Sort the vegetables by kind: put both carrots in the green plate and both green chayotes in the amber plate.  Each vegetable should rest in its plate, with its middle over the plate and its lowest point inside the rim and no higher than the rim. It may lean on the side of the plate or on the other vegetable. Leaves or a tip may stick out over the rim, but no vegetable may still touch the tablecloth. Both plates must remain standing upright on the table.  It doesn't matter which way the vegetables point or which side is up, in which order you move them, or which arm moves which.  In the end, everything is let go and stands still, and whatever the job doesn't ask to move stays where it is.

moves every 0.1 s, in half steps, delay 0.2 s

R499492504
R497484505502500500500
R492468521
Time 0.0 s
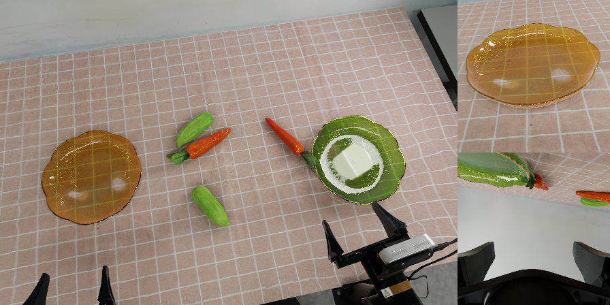C571 R566652270469524592407513466102 L431656241486533593599509512102

R489450533500498500500
R485458544491498496500
R484476548481496492500
R486510542470496488500
R489532533464496485500
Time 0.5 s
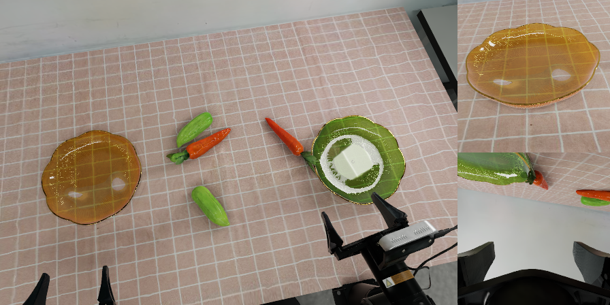C571 R565649275469530590407512465102 L431656241486533593599509512102

R490538531460494484500
R488540530456492483500
R483532546456492483500
R478526561460490484500
R475522573467490483500
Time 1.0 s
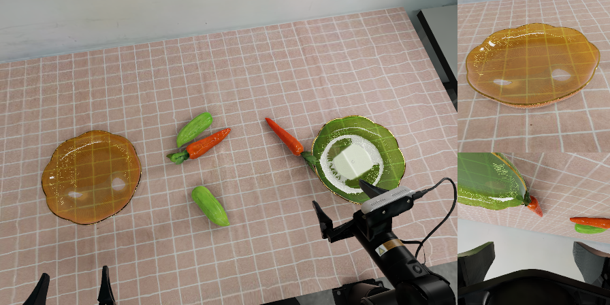C571 R562655281471556578410512458102 L431656241486533593599509512102

R474520579473490484500
R474522579471490484500
R475524577467490481500
R476528571461490480500
R477526565457490479500
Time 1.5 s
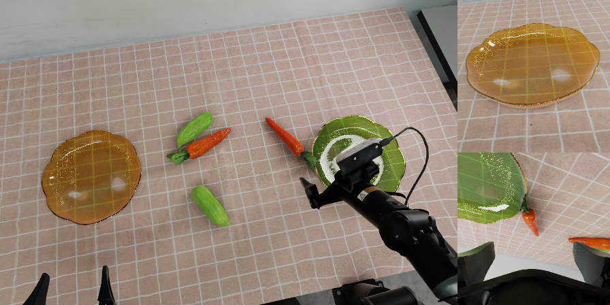C571 R557660297474576560414510451102 L431656241486533593599509512102

R478526559455490479500
R481528555453490479500
R484528548457490479500
R486526542461490480500
R489524533467492483500
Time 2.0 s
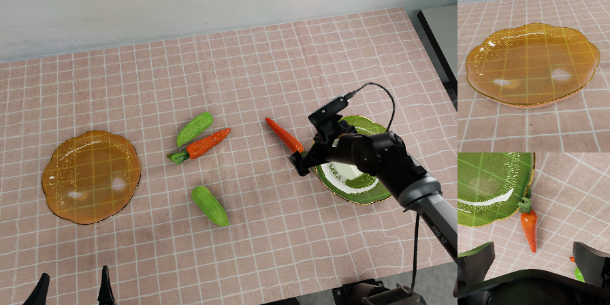C571 R552664311482592534418505442102 L431656241486533593599509512102

R493520527472494486500
R494518521478496489500
R495516517484496491500
R497516514487498491500
R498514512489498494500
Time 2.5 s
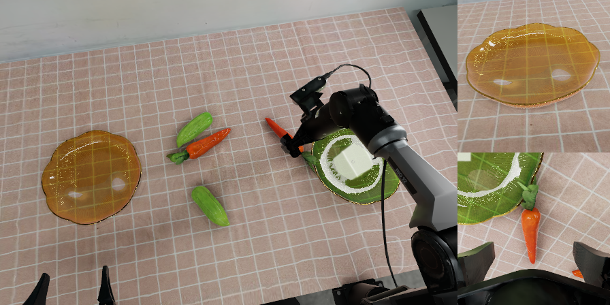C571 R549669319489598515422500438102 L431656241486533593599509512102

R498514510491498494500
R498514510493498496500
R500516508495498497500
R501516506
R500512502
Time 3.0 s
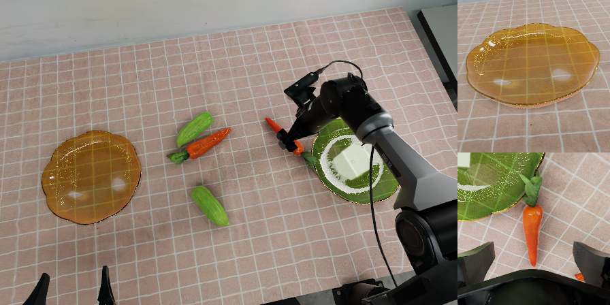C571 R548671322491599510422499437102 L431656241486533593599509512102

R500506500
hold
hold
hold
hold
hold
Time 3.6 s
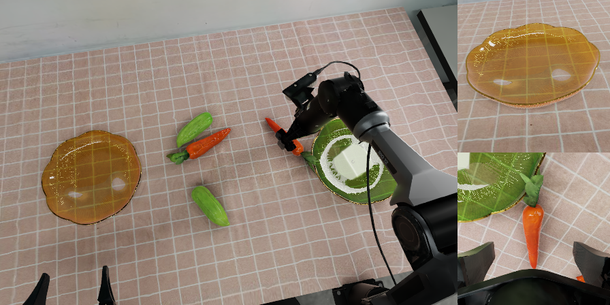C571 R547673322491599509422499437102 L431656241486533593599509512102

hold
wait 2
R500508502 L501492504
R500516502 L504486509502502500500
R498536502 L509470524500506500500
R498552502 L513450539502510500500
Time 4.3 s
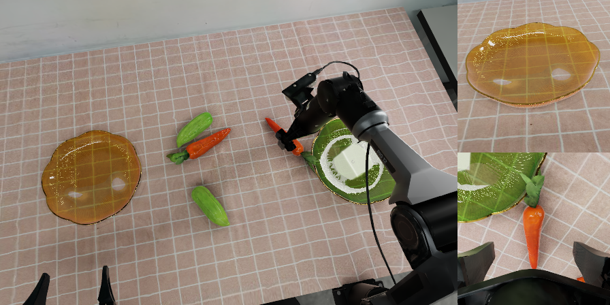C571 R548673322492599508422499437102 L431656241486534593599509511102

R497566504 L518452554494512501500
R497570505 L522464563485514501500
R497562505 L523494558471514502500
R497552505 L523516547465512501500
R497536505 L524528543461512502500
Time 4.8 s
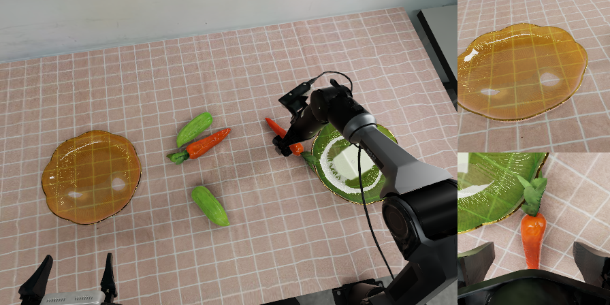C571 R548684322493600507422498437102 L434652249493543590599511502102

R497526504 L524534543458512504500
R498514502502500500460 L528524554463516503500
R498510502502500500460 L532512567469518504500
R498508500502500500460 L536504576477520502500
R498506500502500500460 L539502579482520498500
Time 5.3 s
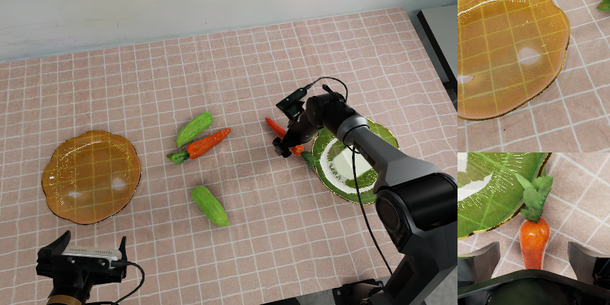C571 R547689323493600507423499437078 L439658258499566575598513489102

R500506500502502502460 L539504579486520497500
R500506500502502500462 L541504580488520498500
R500506500502502500472 L541504580491518496500
R500506500502502502473 L541502580493518495500
R496500499502500502473 L541502580495518493500
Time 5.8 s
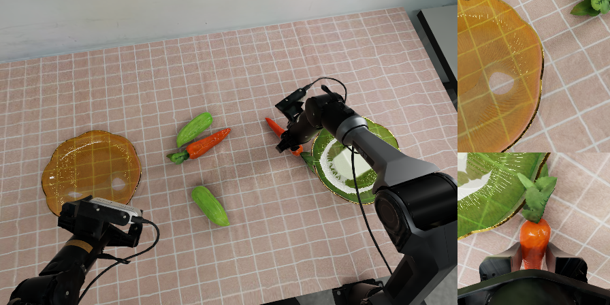C571 R547690323493599507423499436028 L446659274509575565596512473102

R490494498502498500473 L541504580496520491500
R481478492502496500490 L541504580496518489500
R474462487502494502490 L541504580498518489500
R484440477502490500490 L540504577498518487500
R498426469502488500490 L540504577497518485500
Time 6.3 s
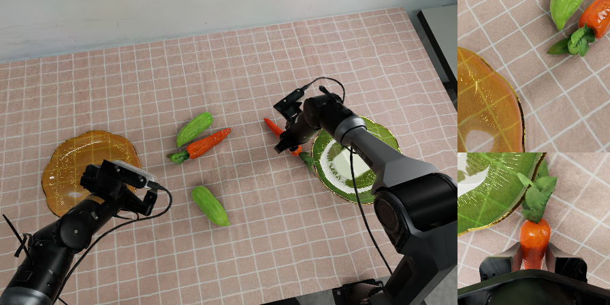C571 R546689322493599507424499435028 L454661291520577561591507460102

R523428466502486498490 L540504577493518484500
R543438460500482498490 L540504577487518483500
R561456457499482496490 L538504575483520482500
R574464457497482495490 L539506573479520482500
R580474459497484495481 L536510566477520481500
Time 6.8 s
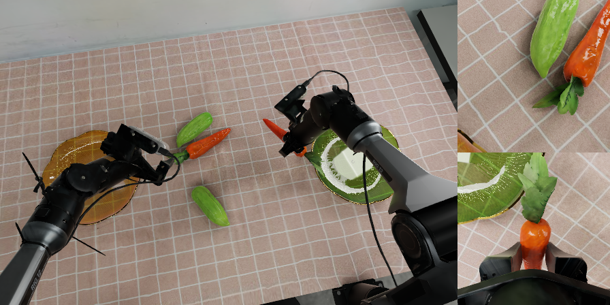C571 R547676316492599508431500428024 L461662308534577554586498448102

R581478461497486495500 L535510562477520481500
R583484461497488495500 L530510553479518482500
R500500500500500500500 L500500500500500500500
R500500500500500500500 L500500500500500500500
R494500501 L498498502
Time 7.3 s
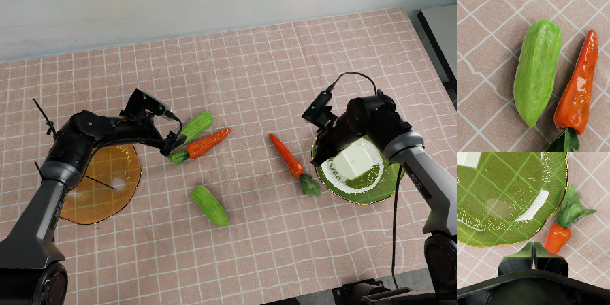C571 R560671310494600506438501421000 L468664321549578540577482439102

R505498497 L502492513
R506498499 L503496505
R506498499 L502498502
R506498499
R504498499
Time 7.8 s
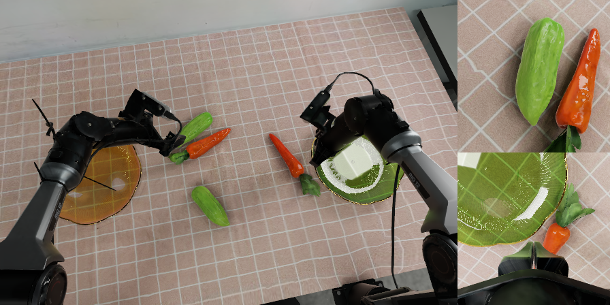C571 R560672310495600505439501421000 L467665321548578540578483440102

R496498499502500500540 L509502508500502498486
R490496500500500500540 L514506513498502498486
R473494501500510498540 L523518527496506497493
R459492502501520496539 L533528537496510497500
R455496501499532496526 L543540541493516496500
R459498500499542494511 L549546542491518496500
R467500500499542494500 L549548540491518496500
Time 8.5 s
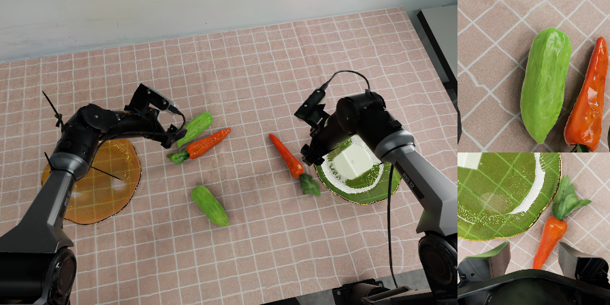C571 R555670310497600506435502424065 L470668327550578538576482437089

R473502501499540494500 L550550538492516498500
R477502502501530496500 L546550534494512499500
R482504500501526496500 L545552531494508499500
R484504501500518498500 L538548522496506497500
R484504501500514498500 L534542513496506497500
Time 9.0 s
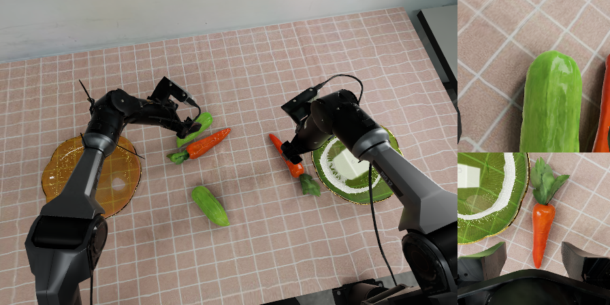C571 R549671311502600506419505442071 L478679336554579530569479431089

R485506501500510498500 L523530507
R485508501500508498500 L518516502
R490510500 L517508495500502500460
R494514501 L518502491500500500460
R498510502 L519502487500500498460
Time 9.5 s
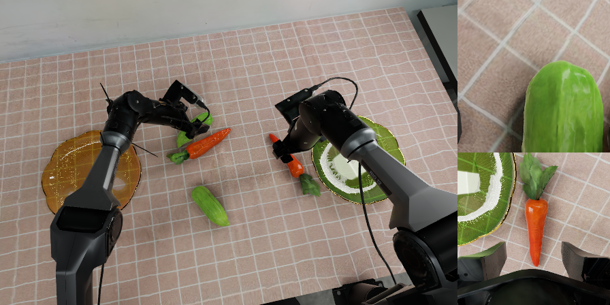C571 R545672311504600506415506448071 L483687339555579527567478429082

R500506502 L516498489500500498460
R500504500 L516494493502500498460
L518494491502500498463
L518494493503500496463
L515492495503500496463
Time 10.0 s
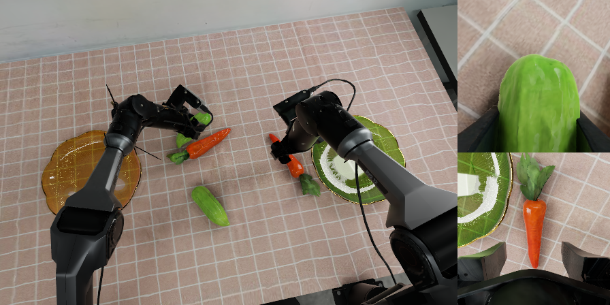C571 R545673311505600505415507448071 L484690336555580526567477429037

L513484498
L509478498
L503460495
L496444489500498498490
L480434480500494498490
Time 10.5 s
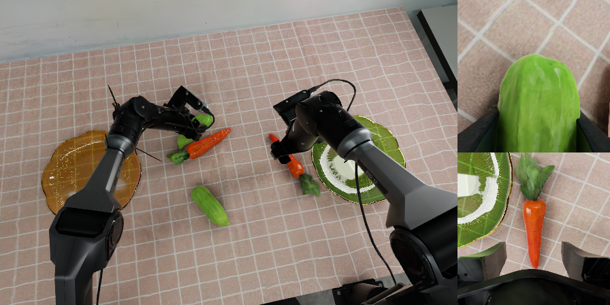C571 R545673311505600505414507449071 L485689336555579526567478429037

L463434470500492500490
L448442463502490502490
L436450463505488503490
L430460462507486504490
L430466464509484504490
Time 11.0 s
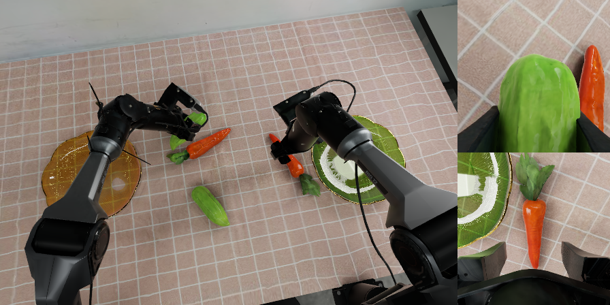C571 R545673311505600505414507449071 L480678330554580528569478431037

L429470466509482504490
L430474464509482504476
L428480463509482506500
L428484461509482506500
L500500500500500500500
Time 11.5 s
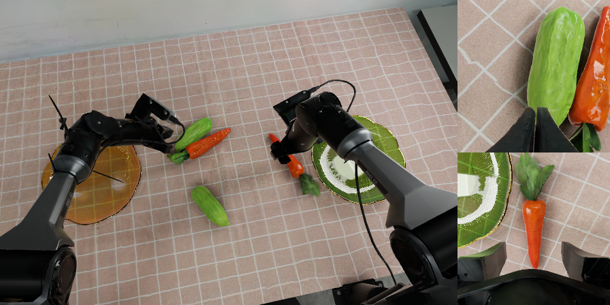C571 R545673311505600505414507449071 L466673321547581535576484437000

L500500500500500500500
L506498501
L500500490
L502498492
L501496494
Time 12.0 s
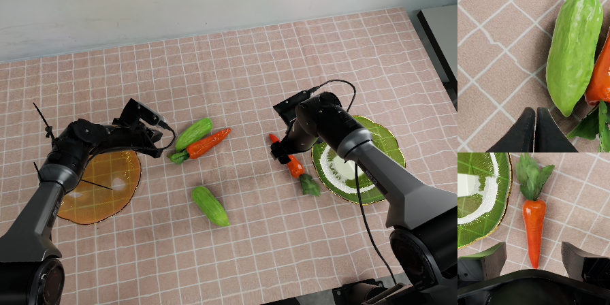C571 R545673311505600505414507449071 L461673320544581539578487439000

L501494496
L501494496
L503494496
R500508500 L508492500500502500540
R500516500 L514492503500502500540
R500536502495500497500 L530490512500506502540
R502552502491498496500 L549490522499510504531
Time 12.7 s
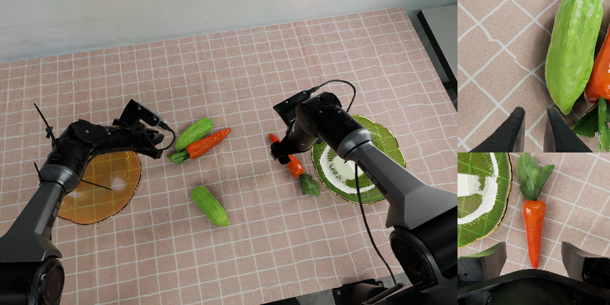C571 R545674311505600505414507449071 L461673319544581538578487439021

R502562502493500496500 L564494527498516508517
R501564506 L572500528498518512506
R499556504 L566502525497518514500
R501550504 L561504522497516514500
R501534504 L551504518496512511500
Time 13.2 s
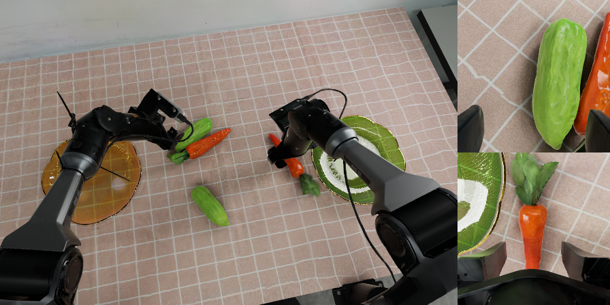C571 R545685311507600501415506448071 L471672325542583536573492432061

R501522504 L544506517496510509500
R500512502500500500460 L537506511496508507500
R500506500500500500460 L531506510497506505500
R502504500500500500460 L527506507497504504500
R502504500500500500463 L523504507497504504500
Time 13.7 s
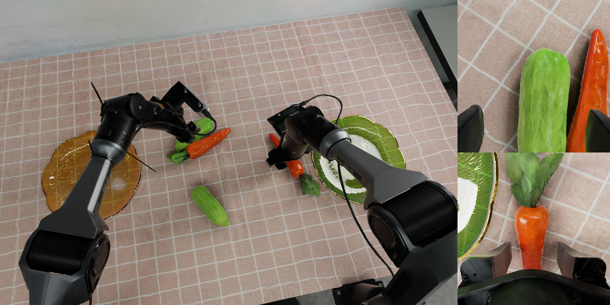C571 R545691311506600501415506448047 L480673330539587531567497426061

R500504500500500500472 L522506504
R500504500500500500474 L520506504500504502500
R500502500500500500474 L518508503
R502502500500502500474 L518508503
L514510503
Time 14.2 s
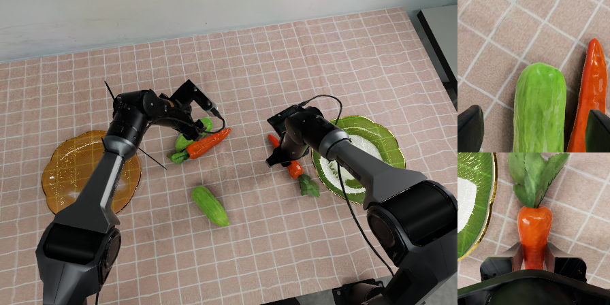C571 R545691311506600501415506448027 L484675331537588530565498424061

L512510502
L510506500
L508502502
L508498502
L506498501
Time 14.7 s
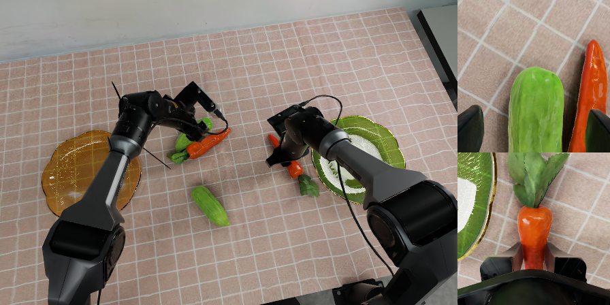C571 R545691311506600502415506448027 L485677332537588529565498424061

L506498501
L506498501
L506498501
L506498501
L505496503
L505498503
L504498503
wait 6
R498494498 L499504506502502500500
R496486497500498500490 L496508509
R491468494 L496518509
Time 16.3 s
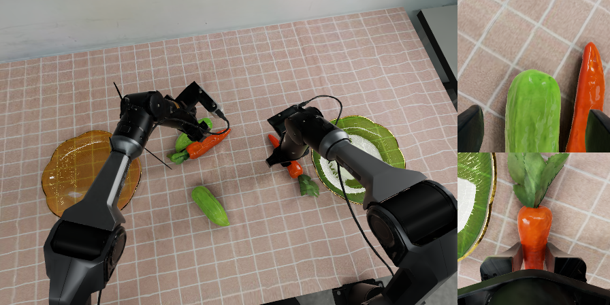C571 R545691311506600502415506448027 L486677332537588529565497424061

R487450491500494500490 L494524509
R496428487500496500490 L494530509
R503414484500498500490 L496530507
R526416481498506502490 L497532504
R543426478498510502490 L498532500
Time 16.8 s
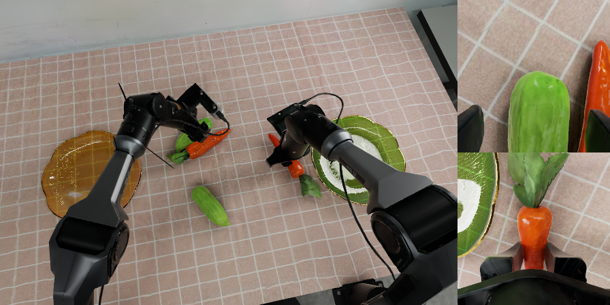C571 R545686310507600501415507448027 L486681333537588529564498423061

R560442477495518503490 L496532497
R570456475493522503490 L497532495
R577470472491524502490 L495530495
R579478471491526502490 L493528495
R579484473493526503490 L491522492
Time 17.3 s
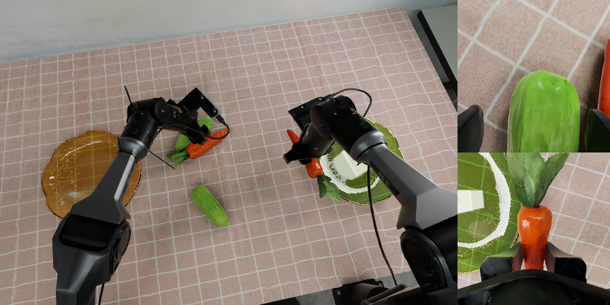C571 R555675307507600499410506457027 L486686334537588530564499423061

R578488475493528505490 L488520489
R576494474493528505490 L488514487
R576498476495530505490 L486508489
R574506476495530505490 L487498493
R573510480495530505490 L489492496
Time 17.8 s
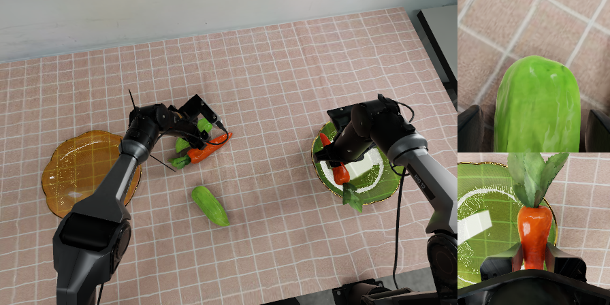C571 R572674302505600494403504476027 L485691332537588528563498423061

R568516485497528505490 L490490498500500498460
R562518488499526504490 L492490498500500498460
R548522493499522504490 L493492496500498498460
R540526496499518504490 L495492495500498498464
R529526498499514504490 L495492495500498498464
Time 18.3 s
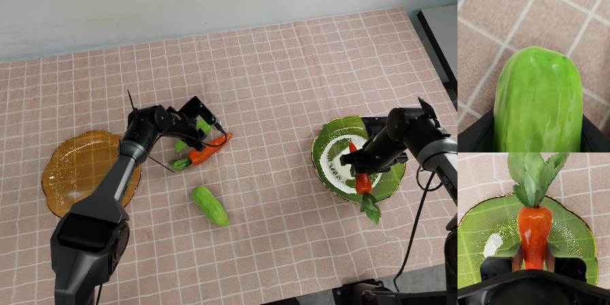C571 R588678298502599488400502496027 L485692331537588528563498423037

R523526498501512504490 L496492497500500498464
R515522499502508502490 L496492497
R510520500502506502490 L496492497
R508518502 L496492497
R506516501 L496492497
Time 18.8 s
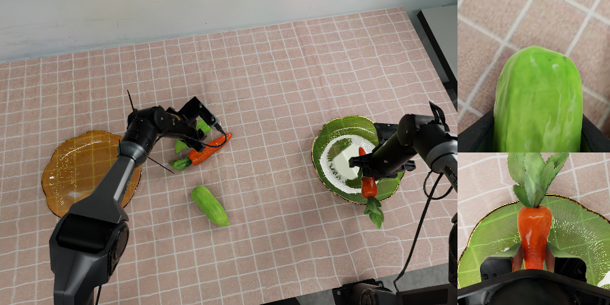C571 R594683297500599487400501505027 L485692331537588529564498423037

R504516501502504502490 L496492497
R502516500 L496492499
R502516502 L496494499
R500516502 L496496499
R500510502
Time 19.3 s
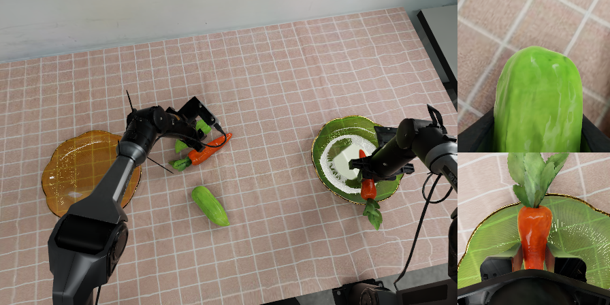C571 R595687296500599488400501507027 L485691331538588529563498423037

R500504502
hold
hold
hold
hold
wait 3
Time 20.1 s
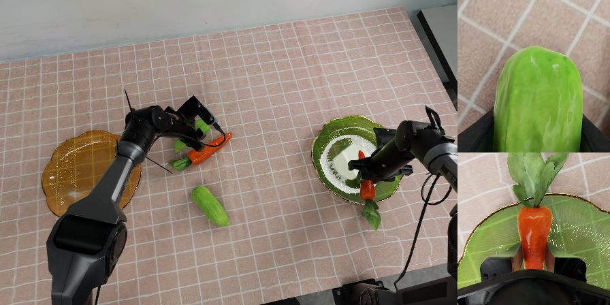C571 R595688296499599488400500508027 L484690331538588529564498423037

hold
R500498502500500500525 L498492498
R500498502500500500525 L498484498
R500492502500500500520 L487466491500498502490
R498486502 L476452485500496502490
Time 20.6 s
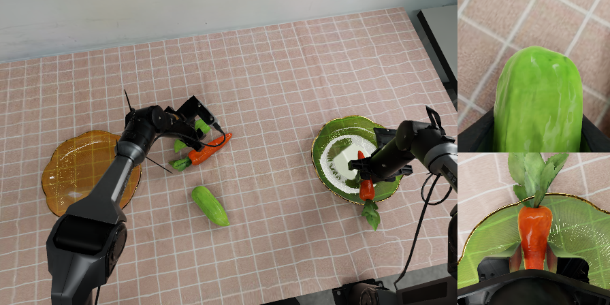C571 R595688296499599488400500508039 L484690331538588529564498423037

R493468503500498500500 L458448477500490502490
R487452506500496500500 L443452470500488502490
R468436506500492500500 L434462464500486502490
R452430505502488500500 L430468464500484502490
R436434506504494499540 L429472466502482502490
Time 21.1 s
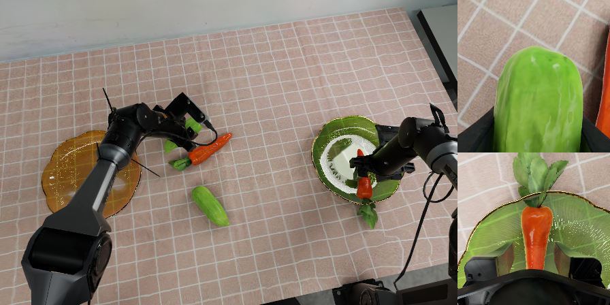C571 R594685297499599488400500507050 L478680326537588530567497425037

R427440506506504499540 L429476468504480501490
R421448507506512499535 L427480467504480501490
R417454508508516500516 L427484467506480501490
R415460510508516502505 L427488467504480501490
R413464509508518502500 L425490467504480501490
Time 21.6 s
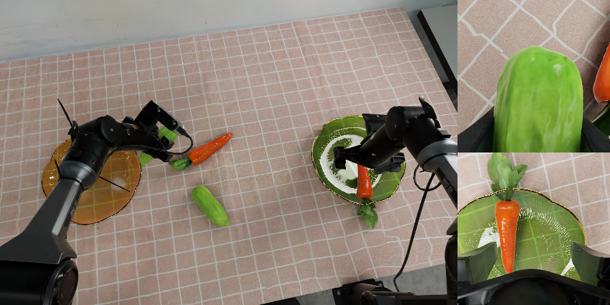C571 R581674300500600492400500505097 L463674317533589533575497434037

R413468509507518504500 L425496467504478501490
R413470507507518504500 L423500464504478501490
R413472507507518505500 L425506465504476501490
R411474507507520505500 L425510465504476501490
R411480507505522505500 L429518470504476503490
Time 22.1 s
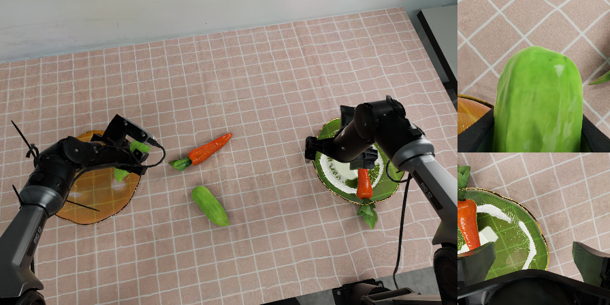C571 R564669302497600498401498516100 L448673308528588537584497446037

R411484509503522507500 L431524470504478503490
R411488509503522507500 L442528476504482503490
R411490507502524509500 L449530482504484503490
R411492507500524508500 L462530488504488503490
R411492509500526510500 L469528492504490503490
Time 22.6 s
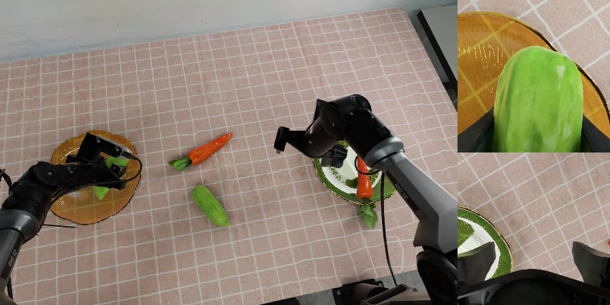C571 R546666305493600503405492529100 L435677300522588541591497459037

R410494511500526510500 L478526498504492503490
R411494509500526510500 L482526498504494503490
R411496509500528510500 L485526501
R411496509500528510500 L488528500
R408498510498530512500 L490528500
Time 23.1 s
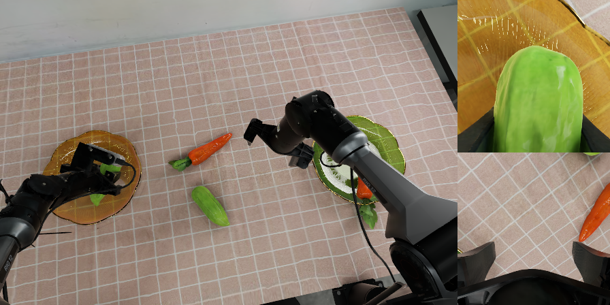C571 R528666307487599505411486544100 L431681298519587545593498463037

R408498510497530514500 L492530500
R413500509497530514500 L492530500
R415502508498530512500 L492530500
R423502509498526512500 L492526500
R431502509498524510500 L494520499
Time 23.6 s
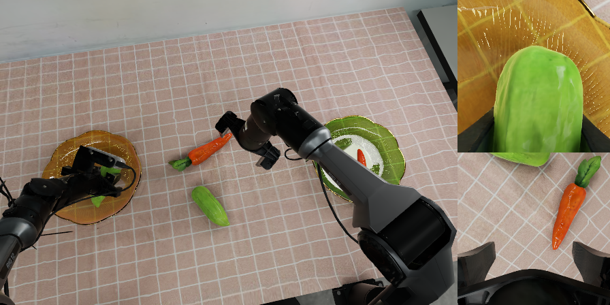C571 R511667309481598507423481561100 L430684298519587545593498464037

R444500507498520510500 L494516499
R452500505498518508500 L494514499
R460500504499514506500 L496514501
R465500503499510506500 L494512501
R469500502499506504500 L494512501
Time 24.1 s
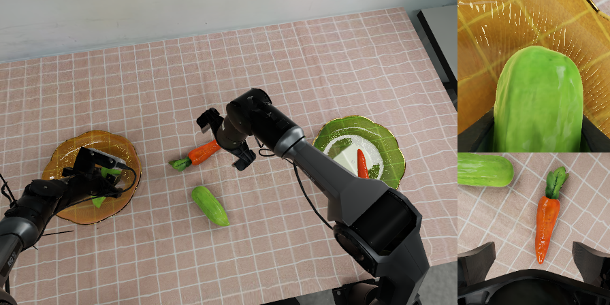C571 R500669311477597508434479572100 L430685298519587546593498464037

R471498500 L496512501
R474498499 L496514501
R478500498 L496514501
R482504497 L494512501
R484506497 L496512501
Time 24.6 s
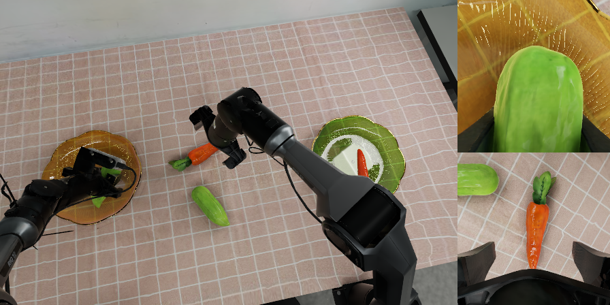C571 R495670313476597509437477574100 L430685298519587546593499464037

R489502496 L496512501
R491498494 L496512501
R493494495 L496512501
R495494493 L496512501
R495494493 L496510501
